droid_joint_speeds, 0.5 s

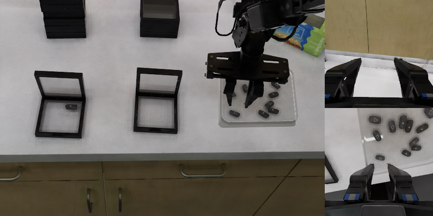R joints 1 41 11 -6 42 22, 408 -306 48, -6 -8 -99, -30 -95 9, 27. L joints 5 -57 66 1 -16 0, 292 313 488, 99 7 10, 7 -100 -2, 65. Camera 1 0 701, 53 -19 -83, -21 -97 9

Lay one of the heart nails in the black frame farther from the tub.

[0.00, 0.06, 0.01, 0.05, -0.09, 0.39, 0.58, 0.00, 0.00, 0.00, 0.00, 0.00, 0.00, 0.00]
